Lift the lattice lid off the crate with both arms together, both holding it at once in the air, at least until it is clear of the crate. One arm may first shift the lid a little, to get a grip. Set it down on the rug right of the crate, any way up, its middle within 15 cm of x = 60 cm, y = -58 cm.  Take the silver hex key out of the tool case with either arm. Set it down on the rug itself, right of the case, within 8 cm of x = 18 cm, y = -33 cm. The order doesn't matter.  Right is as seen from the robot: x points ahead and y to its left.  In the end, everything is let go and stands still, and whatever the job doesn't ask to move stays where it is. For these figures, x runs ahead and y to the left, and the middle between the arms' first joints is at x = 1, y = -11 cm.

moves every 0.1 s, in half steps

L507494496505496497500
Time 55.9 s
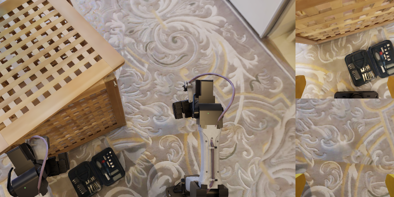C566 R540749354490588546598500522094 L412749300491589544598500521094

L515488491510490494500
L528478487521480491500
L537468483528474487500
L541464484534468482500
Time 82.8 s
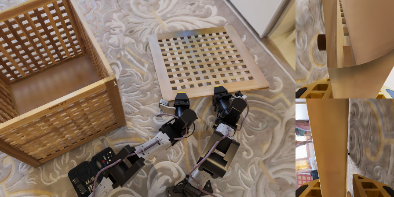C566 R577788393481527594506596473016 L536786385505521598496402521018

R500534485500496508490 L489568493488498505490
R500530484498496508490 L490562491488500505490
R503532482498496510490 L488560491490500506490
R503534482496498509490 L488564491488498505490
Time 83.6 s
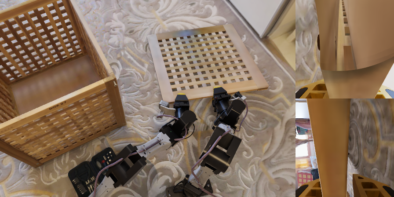C566 R577792394480525595507597476016 L537790385505521598495402522017

R504538478491500510490 L486566490488498507490
R502534478492500508490 L486564490488498507490
R502534478491500510490 L486562488488498507490
R504534478491500510490 L486562490488498507490
R504534478491500510490 L486562490488498507490
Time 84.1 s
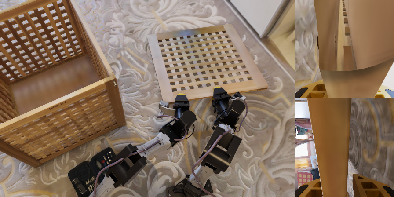C566 R577793393480526595506597475016 L537791385505522597495403522017

R499532481492498508490 L486560490488498507490
R498522483494498509490 L487550493490498506490
R499514487497500505490 L488540497491498504490
R498510491 L488536497493498504490
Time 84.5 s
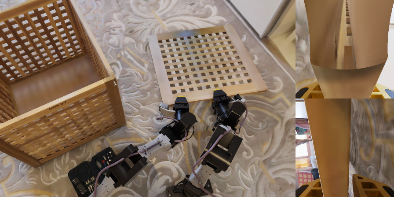C566 R577795392479526594505596474016 L537794383505523597495403523016

R498508493 L492534498493500504490
R497508495 L492532498493500504490
R497508495 L492532498493500504490
R498522493484500500518 L495548497486502513518
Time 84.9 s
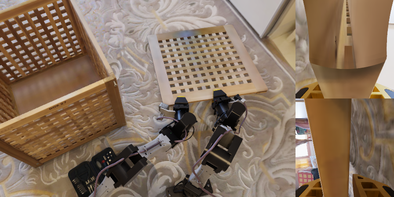C566 R577796391479527594505596473017 L537794383505524597496403524017

R498540491469500498518 L495564495479506519518
R500546494461500492531 L500572498475508525532
R510522509466502487518 L505550503478510523518
R515510520469504484529 L512536509479510524529
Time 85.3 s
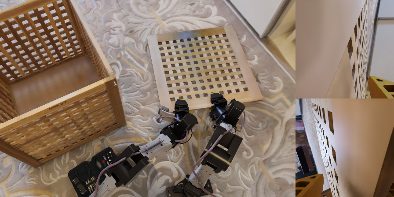C566 R576808387477551583507586449056 L536807381505540592510409539056

R514508526469504484521 L513532514479510524522
R513512528471506484532 L514534516482510522533
R512516532473506485523 L514536518482510522523
R514514524476508488510 L504526493487508517510
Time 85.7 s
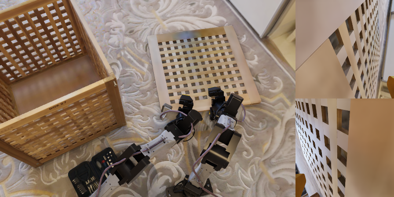C566 R575812389479566572515575435094 L539810382504549587519414547094

R517512513478510490500 L494526466492508515500
R516512502479510493500 L479518439490508514494
R518510494481510495500 L463512418485508517494
R517508492481510495500 L461502410483508516500
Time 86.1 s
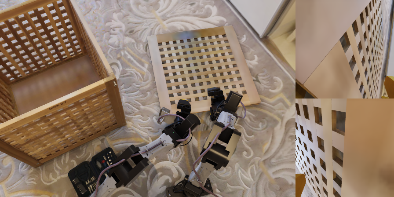C566 R576814387481573565517568429094 L536811374505552585522416550088

R518504488483510496500 L453486416482510514487
R521500483483510494500 L446474428483510510488
R524496477485510494500 L442456438484510506494
R522490485489512495500 L459446459489508501500
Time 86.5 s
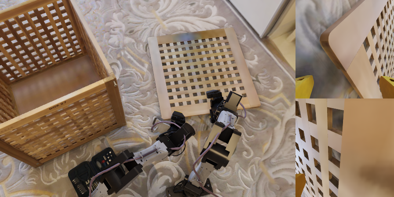C566 R575816384481578560520563425094 L528812361505561579531424557076

R526488478491514496500 L456442464489508501488
R527488468491514496500 L444450459487508503488
R530488456490516498500 L428456453484508506495
R526488463493516496500 L444458469489506503500
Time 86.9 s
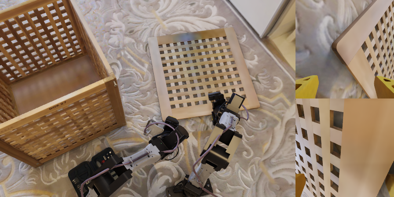C566 R578815381483579559521561424094 L521807353506568573534430562064

R516480463494512499500 L443460471489508503490
R507492448489512503500 L433466462486510505490
R508500436486512507500 L421470453482512508495
R503504447488512507500 L440468468488510505500
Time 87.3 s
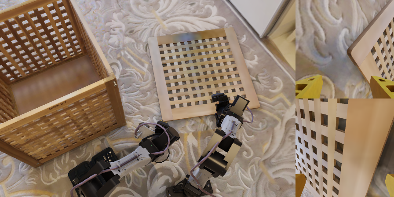C566 R581810377486578561522562425094 L511804347507574567537436567054

R511490457488514507500 L442470469488512505492
R519480459487518509500 L434480458485512509492
R533464461490522508500 L420482451481514510500
R533462477493520504500 L441478466488512505500
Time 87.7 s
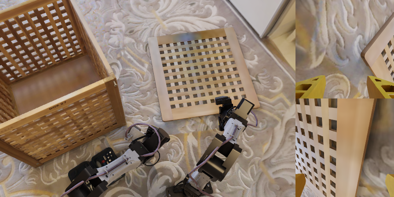C566 R584806371487580559519560423094 L501802340508580560541443571047

R541464477495524505500 L441478464488512505493
R549472469494528507500 L435486456485514509493
R560476458492532508500 L420490449481514510500
R548480467492528506500 L441486464488512505500
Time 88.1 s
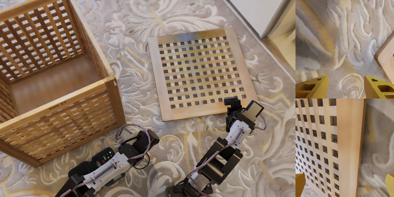C566 R592801368493579560512561422094 L492800333508585553545450574040

R546478466494528507500 L442488462488514505493
R547480461494528507500 L435496454486516507493
R558478451494532507500 L421498447481516510500
R543482461494528507500 L442494460486514507500
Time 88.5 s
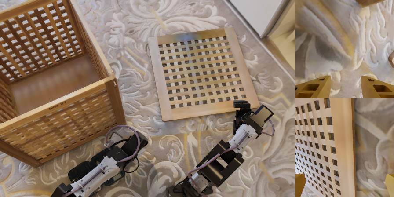C566 R601798363499579561504561421094 L482800327508589545549457576034

R539484460494528507500 L444496459486514505495
R542486457494528509500 L438502453484516506495
R551484447494532509500 L422504443482516508500
R540486459494528509500 L444498459486516505500
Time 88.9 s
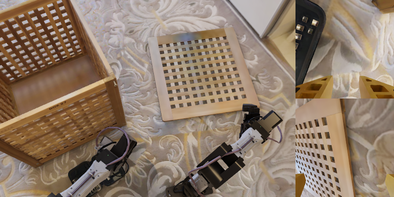C566 R609796357505579561497561421094 L472800320507593537552465578029

R527488466494524509500 L447502457486516507495
R523492467494522509500 L440508454482518508495
R526492463494524509500 L426514444479518509500
R519494468494522509500 L445506457486518505500
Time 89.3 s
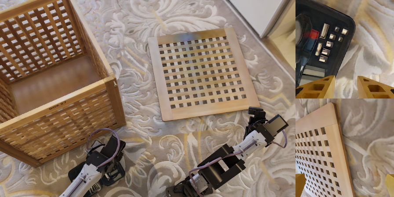C566 R613794353508579561492561421094 L462802313505596527556475579024

R509494480494518509500 L447510456484520504500
R502496486494514509500 L441514450480520505500
R501498488494514509500 L430520443477520509500
R500500485494514509500 L449514456484520504500
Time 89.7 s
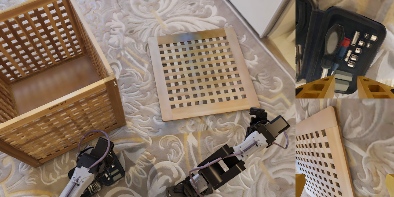C566 R614794353509579560491561421094 L452804306504599517560484579024

R500502485494514509500 L458516462484520504494
R503500488496514507500 L460518463483520504494
R504500493497512505500 L460520463482518506500
R503500495497508503500 L466520464484518504500
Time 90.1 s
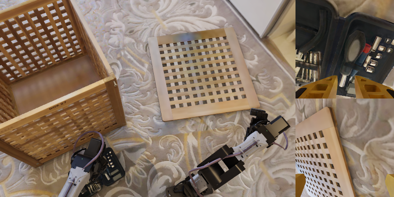C566 R614794351509581558486559421094 L446807302503599510564491576019

L471516470487516503500
L476514471487514503500
L481512477489512503500
L483512477489512501500
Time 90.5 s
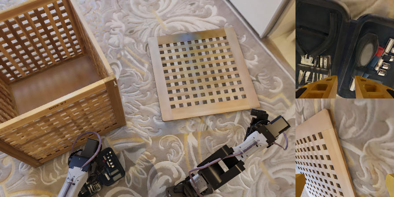C566 R614794351510581558484558420094 L443808300502600506567494574019

L482516475487510503500
L482516475487510503500
L484516475487510503500
L485512478489508501500
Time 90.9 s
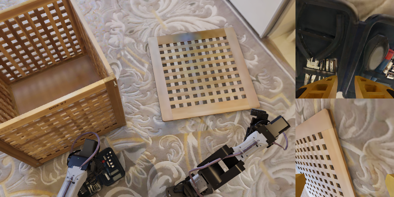C566 R614794351510581558484558420094 L441810299501600503569497573019

L488508481491506502500
L492506483491506502500
L494504484493504502500
L494504484494504500500
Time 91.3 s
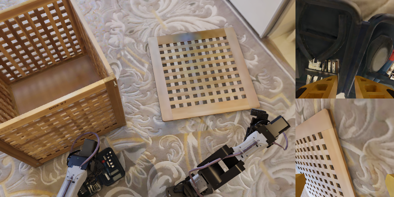C566 R614794351510581558484558420094 L441811298501600501569498572019

L493504486494504500500
L494502490
L498500493
L499500496
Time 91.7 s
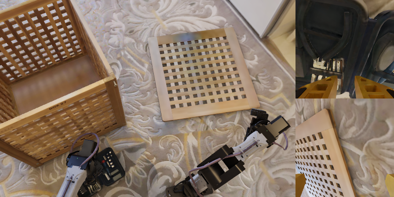C566 R614794351510581558484558420094 L440811297500600499571500571019

hold
hold
hold
L501508494500502500494
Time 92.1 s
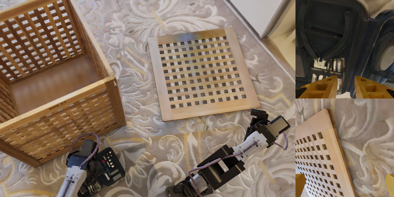C566 R614794351510581558484558420094 L440811296500600499571501571017

L502518490500504500494
L502524490
L503524497504506499500
L504516501504504499500
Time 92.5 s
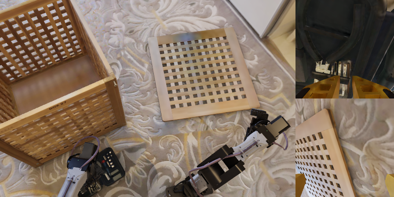C566 R614794351510581558484558420094 L440815294500600497571502570013

L504514501
L505514505
L505516503
L505510503
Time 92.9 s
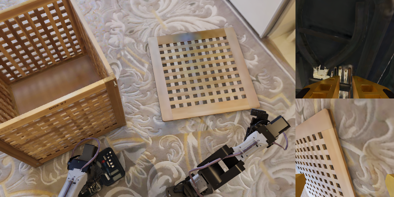C566 R614794351510581558484558420094 L439818293500600498572501570013

L505510503
L505514505502504500500
L505514503
L502512500
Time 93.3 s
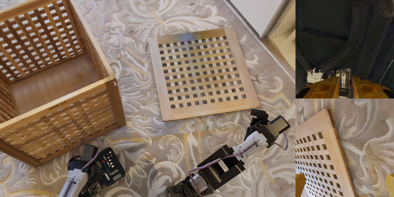C566 R614794351510581558484558420094 L440819294501600499572500570013

L502512499
L502512499
L500512498
L500512498
L502512499
L502512499
L500512498
L500512498
L500512498
L502512499498502501488
L502512499498502501488
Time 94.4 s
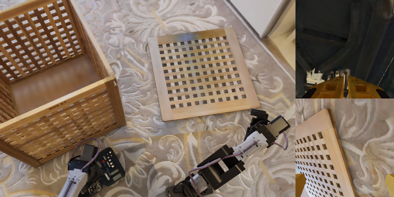C566 R614794351510581558484558420094 L440819294501600499572500570003

L501512496
L501512496
L503512497
L503504497
L503496497
L503478497
L506460501
L512442518506502500499
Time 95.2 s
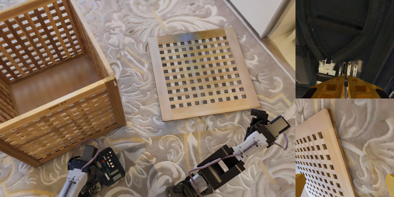C566 R614794351510581558484558420094 L439817291500600493572505569002

L518430536515502498499
L520438534513502499499
L519450530511500499499
L516466525511498499499
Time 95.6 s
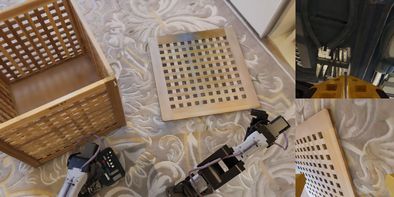C566 R614794351510581558484558420094 L441809293500600495574503567002

L511478521509496498499
L508482518508496500499
L508482518508496500499
L508482518509498498499
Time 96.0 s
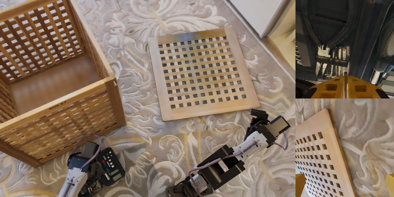C566 R614794351510581558484558420094 L442809293500600495573503568002

L508482518509498498499
L506488516506498500499
L504492509
L501496504
